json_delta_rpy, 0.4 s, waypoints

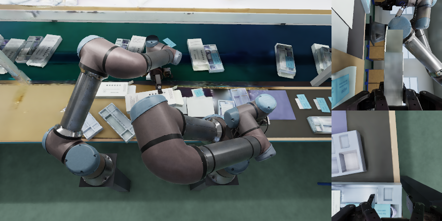R 180 -415 50, 1 0 -100, -100 9 -1, 65. L 380 0 122, -99 -17 0, 0 1 100, 33. Camera -175 -5 930, 49 -3 -87, -1 -100 2

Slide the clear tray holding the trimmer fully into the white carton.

{"right": {"position": {"x": 1.5, "y": 0.7, "z": -29.3}, "rotation": {"roll": 0.0, "pitch": -0.5, "yaw": 0.5}}, "left": {"position": {"x": 0.0, "y": 0.2, "z": -0.1}, "grip": 0.00}}
